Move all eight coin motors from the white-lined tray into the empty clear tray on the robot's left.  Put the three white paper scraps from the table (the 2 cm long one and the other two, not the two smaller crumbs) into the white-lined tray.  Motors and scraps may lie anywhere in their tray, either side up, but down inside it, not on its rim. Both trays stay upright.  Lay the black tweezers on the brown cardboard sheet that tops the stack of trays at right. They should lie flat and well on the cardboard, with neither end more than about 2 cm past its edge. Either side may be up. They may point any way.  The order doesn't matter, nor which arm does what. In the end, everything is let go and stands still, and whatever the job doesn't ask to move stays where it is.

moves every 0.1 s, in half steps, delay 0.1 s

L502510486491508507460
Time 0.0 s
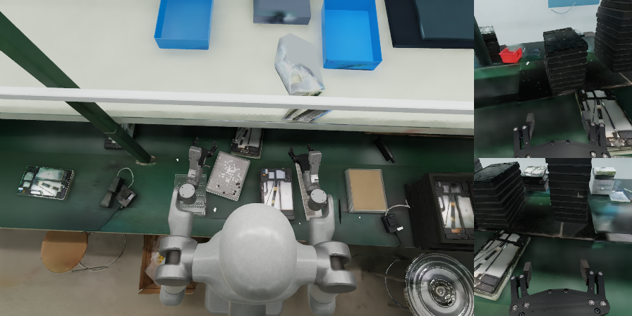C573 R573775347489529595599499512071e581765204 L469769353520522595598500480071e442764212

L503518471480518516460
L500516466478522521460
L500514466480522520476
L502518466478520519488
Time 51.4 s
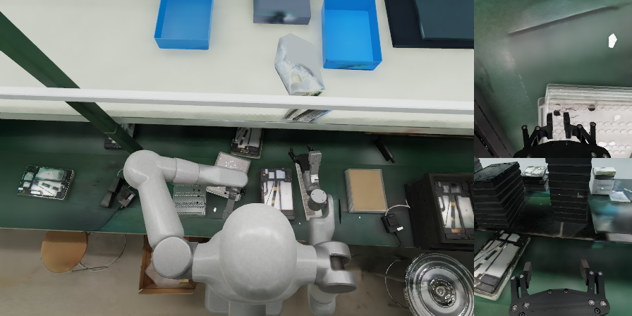C573 R573775347489529595599499512071e581765204 L501814302501600501402500521016e436704301

L500506498498500502495
L498504498500500500493
L498504498500500500495
L498504496
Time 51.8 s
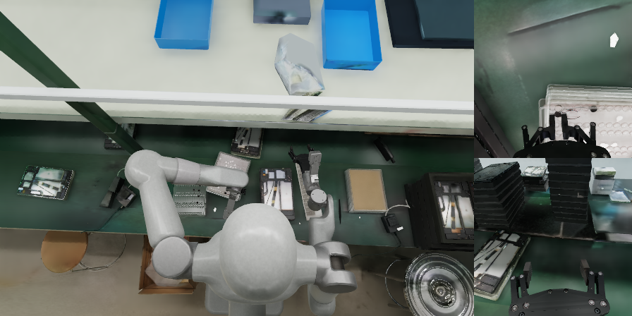C573 R573775347489529595599499512071e581765204 L501814303500600501402500521007e436705302

L500502496
L500502496
L500502496
hold
L500490498498500500495
L500478498498500500495
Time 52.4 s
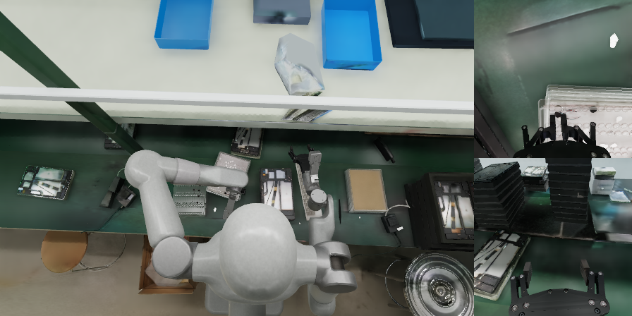C573 R573775347489529595599499512071e581765204 L501814302500600499402500521007e434703301

L482460498502488500495
L463450494502476500504
L444470488502476500500
L438490485502478498500
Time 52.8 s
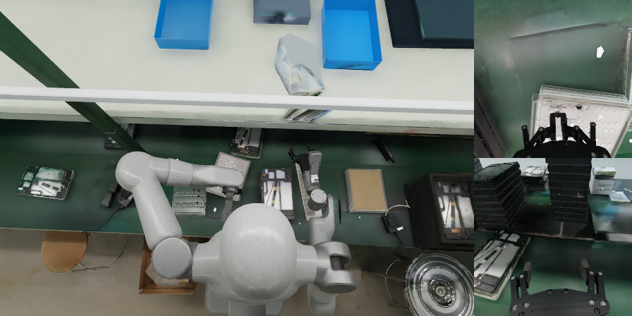C573 R573775347489529595599499512071e581765204 L493807299500600500400500507007e426701297

L431502480500478500500
L454500489502484500500
L454506489502484500500
L442510487502480500500
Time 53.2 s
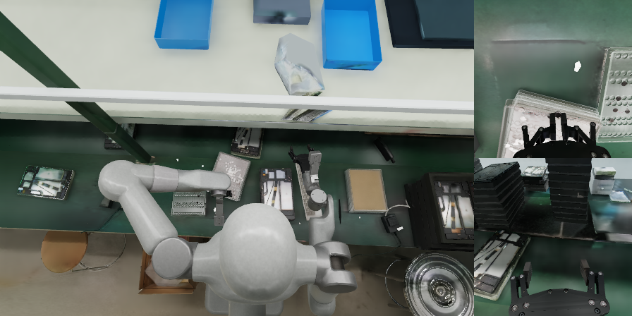C573 R573775347489529595599499512071e581765204 L483808296500600500400500495007e417700291

L431514480500478500500
L456510487500486500500
L456510487500486500500
L444514484500480498500
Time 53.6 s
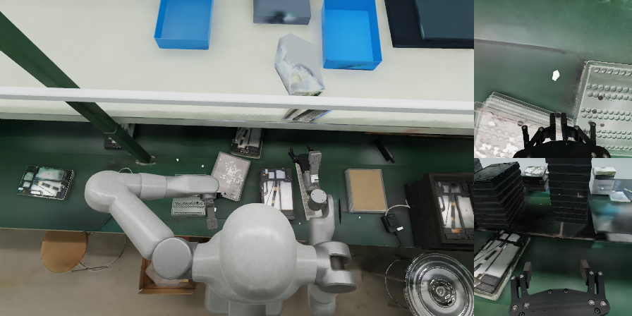C573 R573775347489529595599499512071e581765204 L472811293500600500401500483007e408700283

L431518478500476500500e441518426
L456510485500484500500e459522444
L462512484500484498500
L458516489502482500500
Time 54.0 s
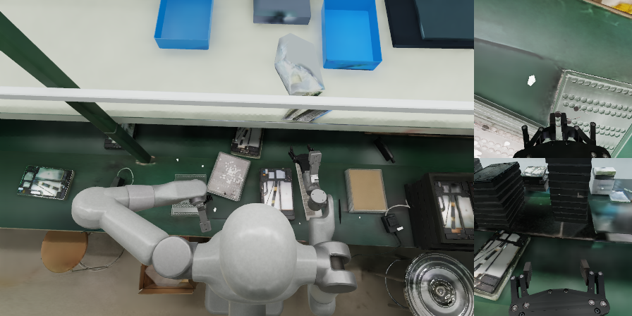C573 R573775347489529595599499512071e581765204 L460815290500600500405500468007e399703271

L456518485500480500500
L467514490500484500500e479510460
L473516497500484502500e487516471
L484518500500484500500
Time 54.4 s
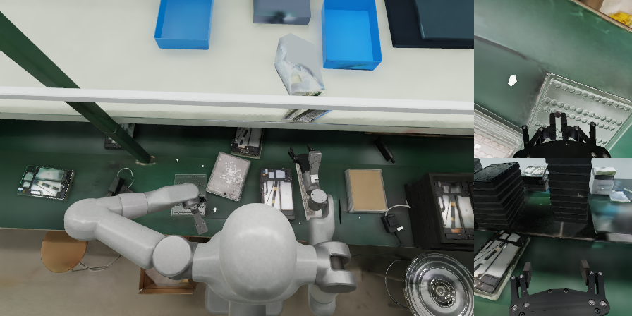C573 R573775347489529595599499512071e581765204 L454818287500600500410500457007e396704265

L490518501500486500500
L492514503502488500500
L494512503502490500500
L492510503500490500500
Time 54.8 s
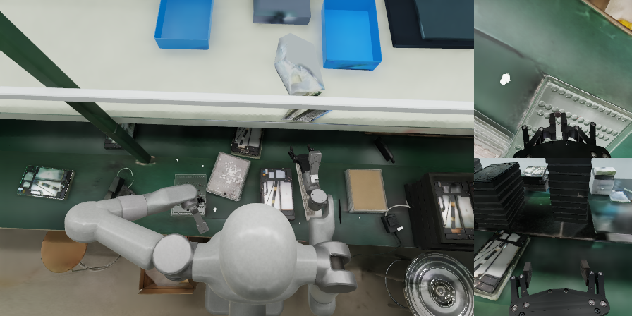C573 R573775347489529595599499512071e581765204 L453821287500600500413500450007e395706264

L494512503500492500500
L497512506502492500500
L498508504502496500514
L498502504502498500509
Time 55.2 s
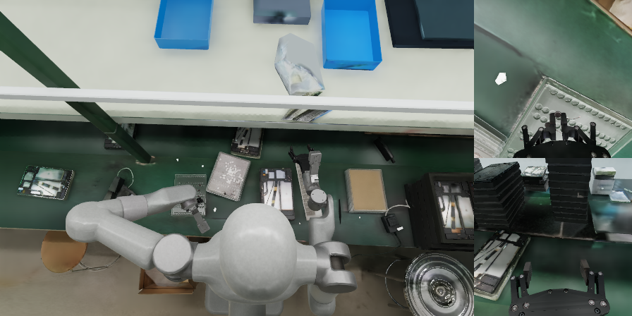C573 R573775347489529595599499512071e581765204 L452823286500600499416499446011e395706264

L501500506502500500505
L503500508
L503500508
L503500508
L503500508
L503500508
L503500508
L503500508
L503496508
L503492508
L505484507502496500500
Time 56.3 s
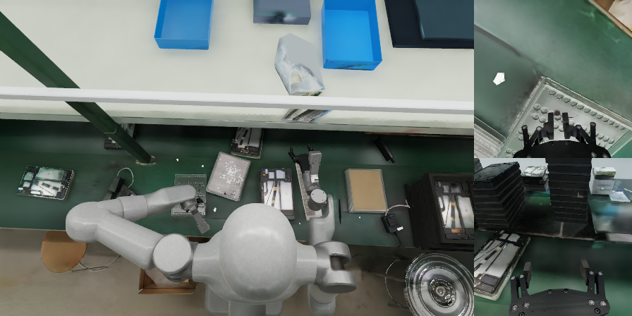C573 R573775347489529595599499512071e581765204 L452823286500600499416499445014e395706264

L507476507502494500500
L511472509502480500500
L513470511502466500500
L518472514502464500500
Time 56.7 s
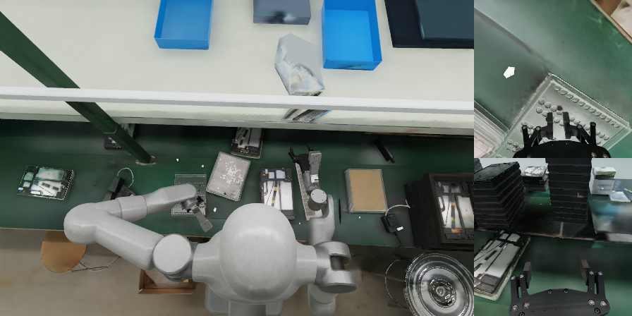C573 R573775347489529595599499512071e581765204 L454818287499600499427499431015e395706263

L520476516502464500500
L524480515502464500500
L526482513502464500500
L528484515502464500500
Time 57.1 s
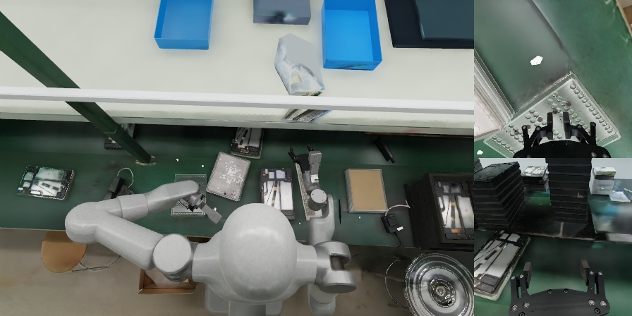C573 R573775347489529595599499512071e581765204 L457814289499600499447499416015e396707264

L528486515502466498500
L528488515502466498500e507522507
L528490515502464500500
L530490515502464500500
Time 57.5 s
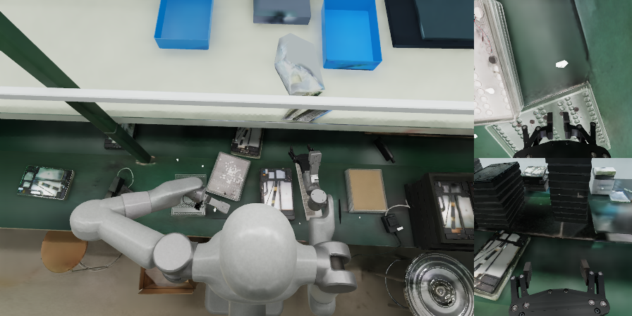C573 R573775347489529595599499512071e581765204 L462812291499600499471499404015e397710267

L528490517502464500500
L526490517502462500500
L526490517502462500500
L528490515500464500500
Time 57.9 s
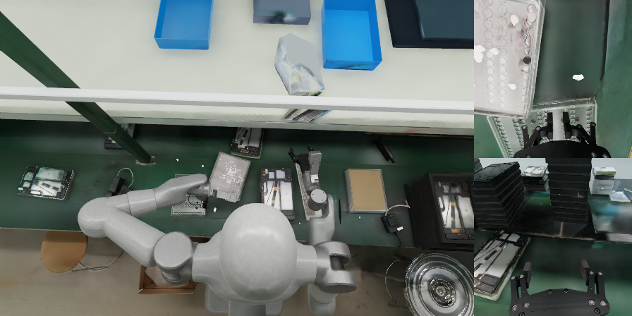C573 R573775347489529595599499512071e581765204 L468810294499600500499500400015e400714270

L528490515500464500500
L525490521504464500500
L517486528504458504500e529450557
L520486530505454505500e527474545
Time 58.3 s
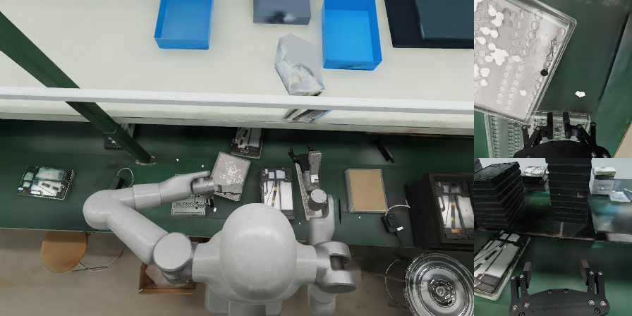C573 R573775347489529595599499512071e581765204 L474809294502600498521498402015e404713276

L524486529505452505500e526498533
L525490527502450504500e523506527
L529490525502452502500
L529494523502456502500
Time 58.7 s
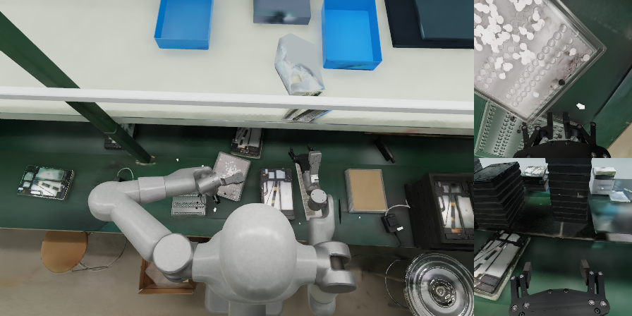C573 R573775347489529595599499512071e581765204 L478807298500600499552499414015e408711282

L529496521502462502500e528484533
L526498519502464502500e528480533
L521498524504466502500
L514500514502480500500
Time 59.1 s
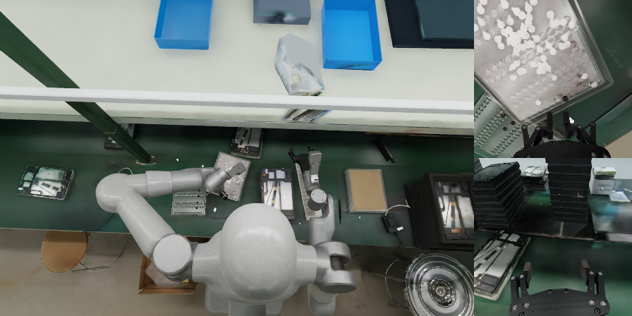C573 R573775347489529595599499512071e581765204 L484807301500600499573500432015e413711287

L512500513502482500500
L514500512502478500500
L515502510502478500500
L511500509502486500500
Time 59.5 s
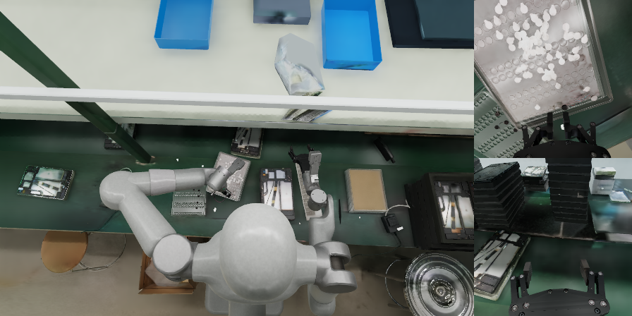C573 R573775347489529595599499512071e581765204 L487808302500600499583500444015e415711289

L511500509500484500500
L511500511500474500500
L511500509502476500500
L509500507502474500500
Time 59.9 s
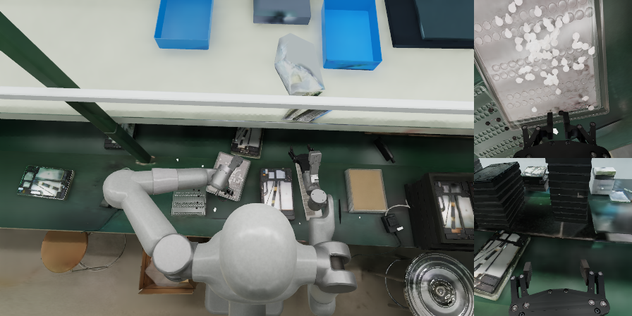C573 R573775347489529595599499512071e581765204 L489808303500600499590500457015e417712290

L507500507502466500500e507500505
L503500506502480500500e504496504
L499500506
L501498506
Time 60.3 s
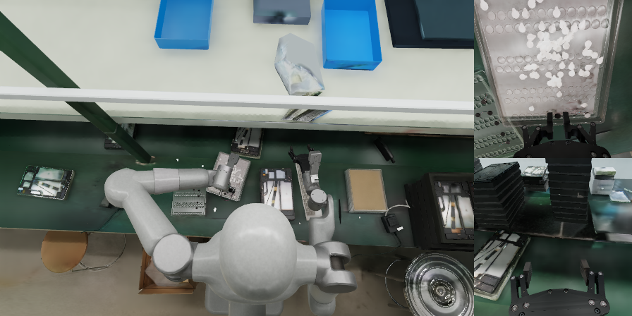C573 R573775347489529595599499512071e581765204 L489809303500600499595500470015e418713290

L501498506
L500498504
L500498504
L500498504
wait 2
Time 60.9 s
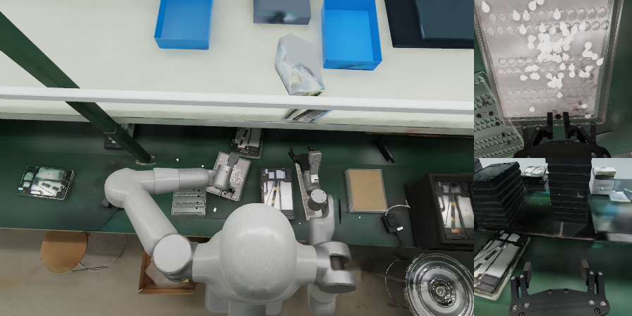C573 R573775347489529595599499512071e581765204 L489809304500600500595500470015e418713290

hold
L500508496
L499516490
L496520484
L499512490
L499510494
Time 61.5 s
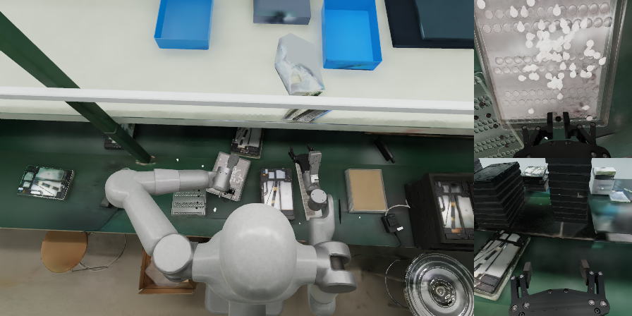C573 R573775347489529595599499512071e581765204 L489811303500600500595500470015e418714290

L500514498
L500512496
L499510494
L499510494
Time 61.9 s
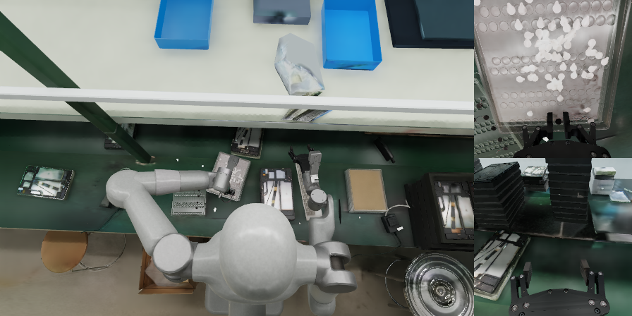C573 R573775347489529595599499512071e581765204 L489813303500600500595500470015e418715290

L499508492
L499506492
L499506494
L499504494
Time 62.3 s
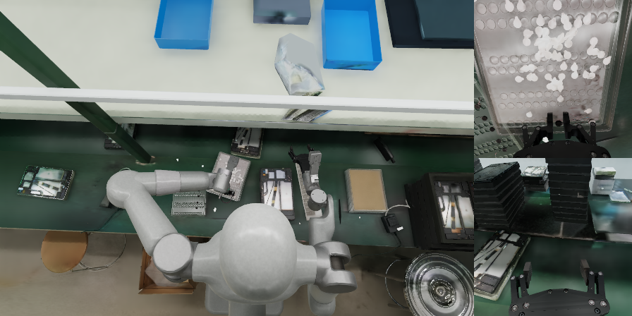C573 R573775347489529595599499512071e581765204 L489814302500600500595500470015e418715290

L499504494498498500495
L499504494498498500495
L499504494498500500494
L500502496
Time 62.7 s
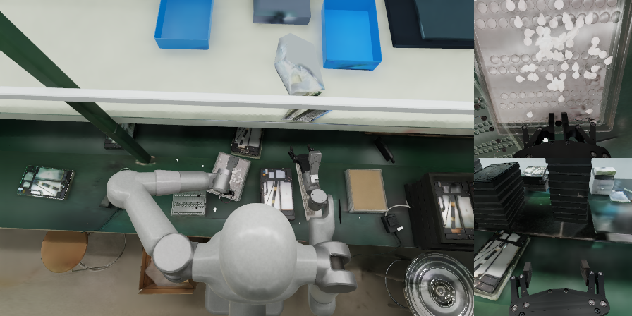C573 R573775347489529595599499512071e581765204 L489814302500600500596500470008e418715290

hold
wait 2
L500492498500500500495
L500480500500500500495
L487462506500500500495
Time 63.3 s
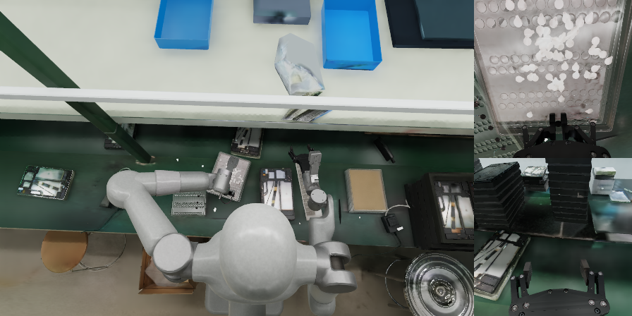C573 R573775347489529595599499512071e581765204 L488812301499600498595500470008e416714288

L473448511502500500504
L451464510
L436486506
L432496502
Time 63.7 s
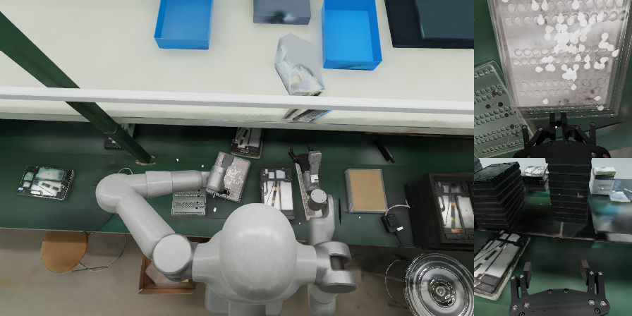C573 R573775347489529595599499512071e581765204 L478807301499600499595500470008e409709282

L434502500
L432506502
L434508500
L434514502
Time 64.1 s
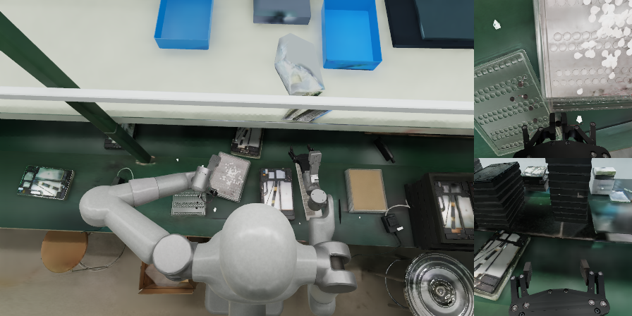C573 R573775347489529595599499512071e581765204 L466809301499600499595500470008e401707274

L434520502
L434524500
L442526501
L452526502e486508469
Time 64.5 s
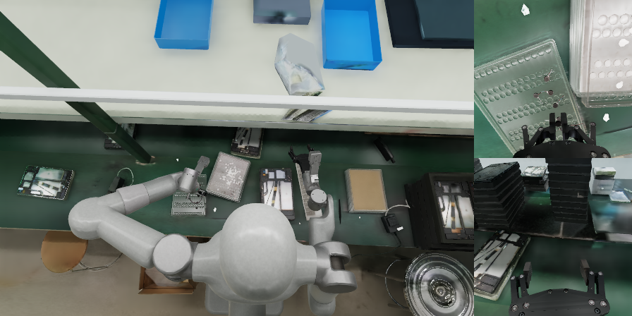C573 R573775347489529595599499512071e581765204 L452814301500600499595500470008e396707266

L460524501e489510475
L472518501
L480516502
L488516503
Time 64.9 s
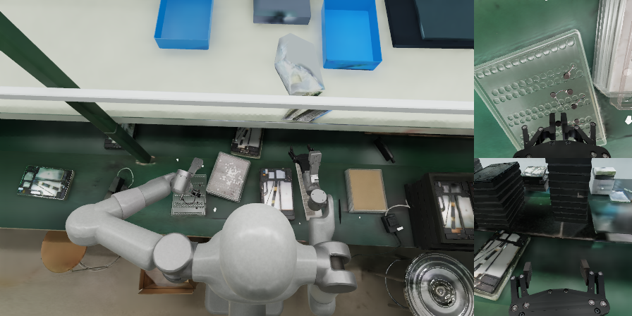C573 R573775347489529595599499512071e581765204 L447819301500600499595500470008e395708263

L490516503
L495514505
L495512505
L496510502
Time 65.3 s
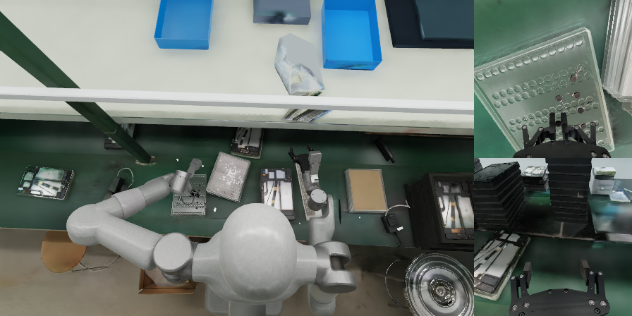C573 R573775347489529595599499512071e581765204 L446822301500600499595500470008e395709263

L496510502
L498510504
L498506504502500500514
L500502504502500500508
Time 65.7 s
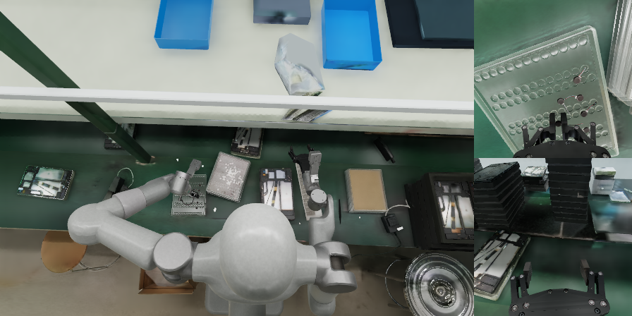C573 R573775347489529595599499512071e581765204 L445823301500600499595500470014e395709263

L498500504
L498500504
L498498504
L498498504
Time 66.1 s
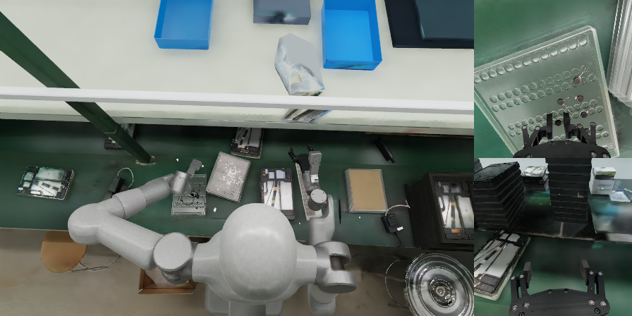C573 R573775347489529595599499512071e581765204 L445823301499600500596501470016e395709263

L500498504
L500500504
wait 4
L502484502
L506468501
L530452498
L548446498
L564454498
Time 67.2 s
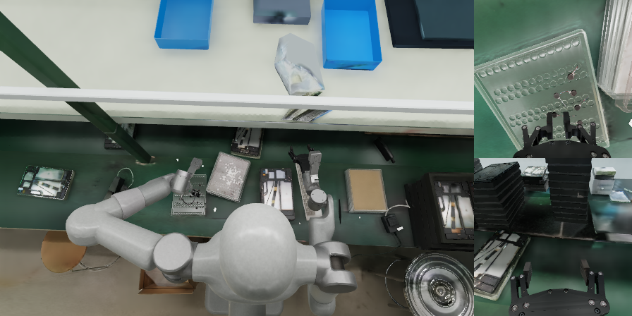C573 R573775347489529595599499512071e581765204 L451814301499600499596501471016e396708265

L570466498
L568474496
L570476496
L572478496
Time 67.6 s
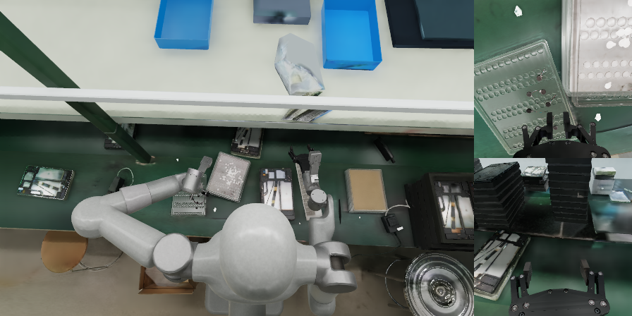C573 R573775347489529595599499512071e581765204 L465809300499600500596501471016e400709272

L570480496e529518539
L570488496e535522542
L576496493
L572498492
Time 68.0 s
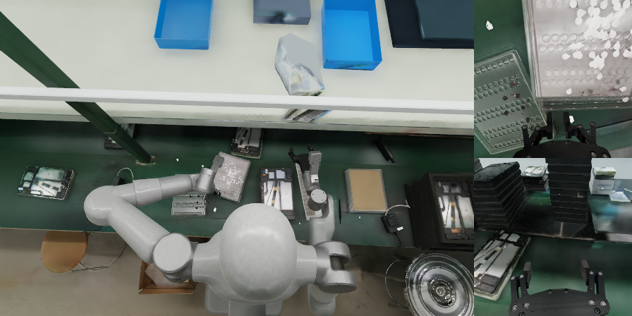C573 R573775347489529595599499512071e581765204 L479807300499600500596501471016e408713281

L570502494
L566504494
L558504495
L538502496
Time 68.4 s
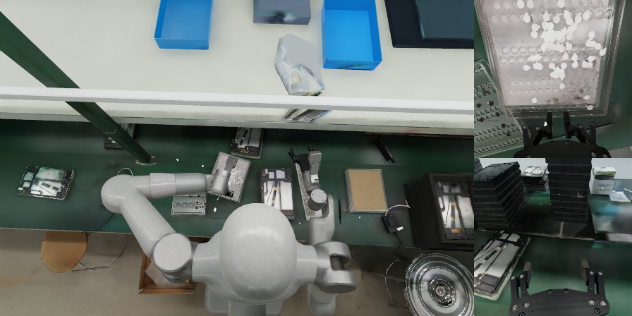C573 R573775347489529595599499512071e581765204 L490807299499600500596501471016e416715288

L530502494e527494523
L528502497e527492523
L526502499
L520502498
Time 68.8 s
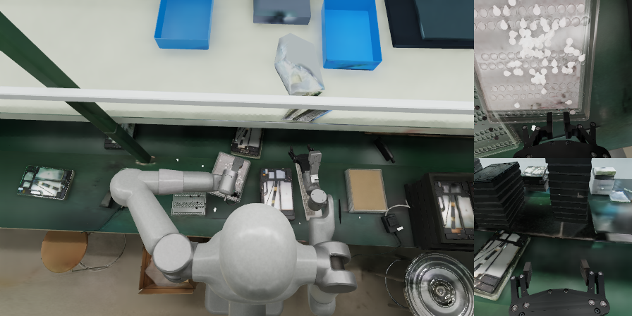C573 R573775347489529595599499512071e581765204 L496808299500600500596500471016e421716292

L516502496
L512502497
L514502496
L514502496
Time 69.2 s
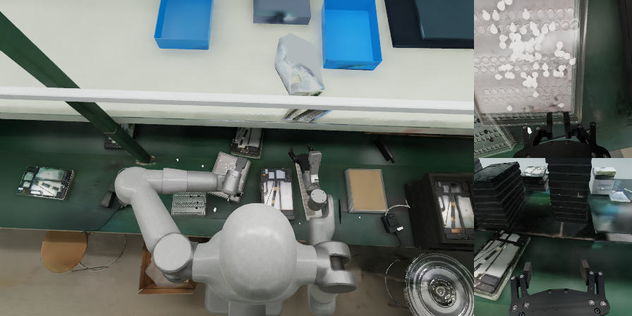C573 R573775347489529595599499512071e581765204 L498808299499600500596501470016e424718293

L516502496
L512502497
L505502495
L502500496
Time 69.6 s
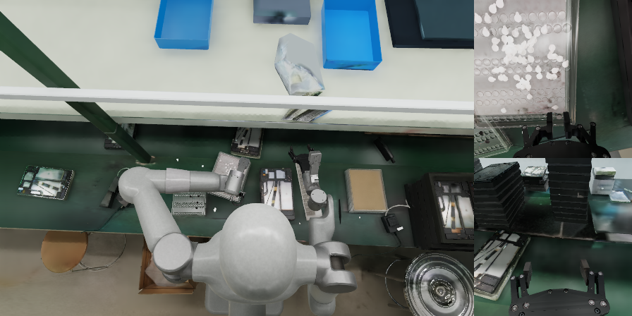C573 R573775347489529595599499512071e581765204 L501808299499600500596501470016e425719293

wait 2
L501510492
L501518488
L498520486
L499518492
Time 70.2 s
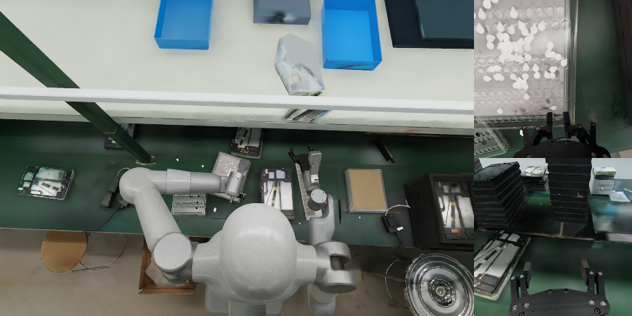C573 R573775347489529595599499512071e581765204 L501811297500600500596500470016e426720293

L500516496
L500510498
L498508496
L499510494e502492504
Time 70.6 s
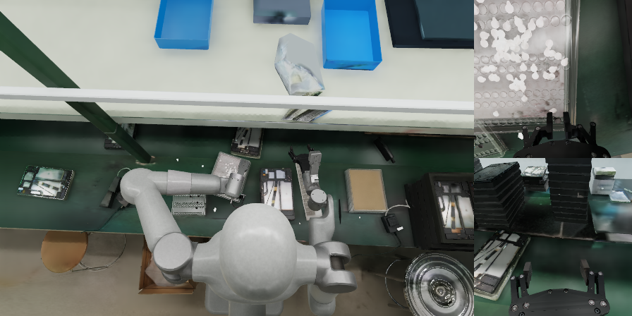C573 R573775347489529595599499512071e581765204 L501813297500600500596500470016e426721293

L499510494e503492506
L498504496
L498504496498500500495
L498504496
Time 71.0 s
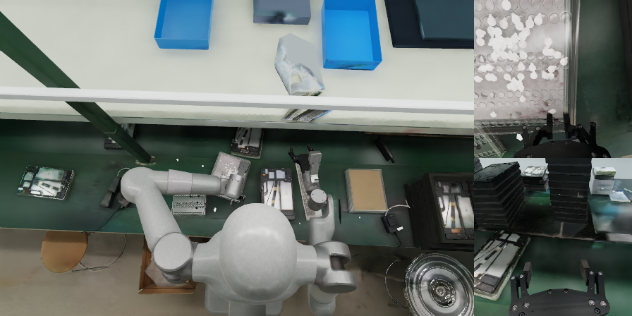C573 R573775347489529595599499512071e581765204 L501814296500600500596500471014e427721293

L498504496498500500493
L498504498
L498504498
L498502498
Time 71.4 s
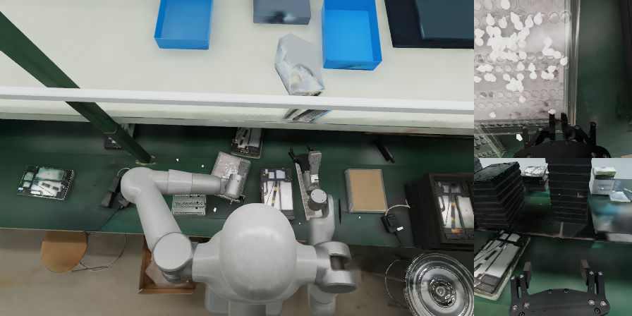C573 R573775347489529595599499512071e581765204 L501814296500600499596500471009e426721293

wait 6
L498492500500500500495
L498482500500500500495
L486462504502506500495
L477448509502512498504
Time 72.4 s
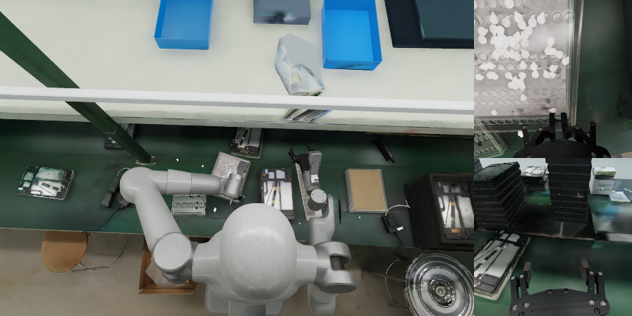C573 R573775347489529595599499512071e581765204 L498810295499600498595500468009e423718292

L455464507502512498500
L438484503502512498500
L433494498502510500500
L435500498502510500500
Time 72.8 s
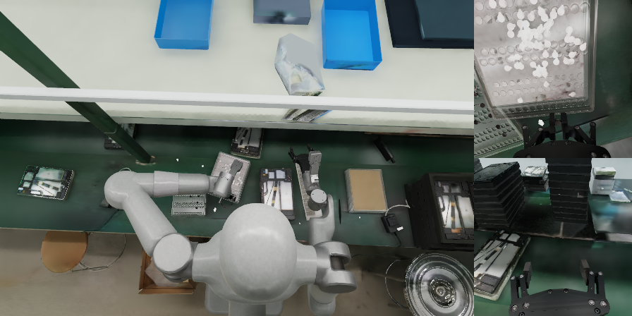C573 R573775347489529595599499512071e581765204 L486807296500600499592500460009e413712286

L433504498500512500500e451472459
L435506498500510500500e455474459
L436508502502510500500
L434512500502512500500
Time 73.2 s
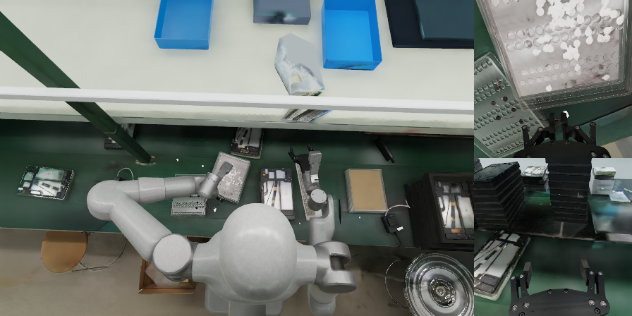C573 R573775347489529595599499512071e581765204 L472810295500600499588500452009e404709277

L436512500500510500500
L437512497500510498500
L434516500500510500500
L433516498500508500500
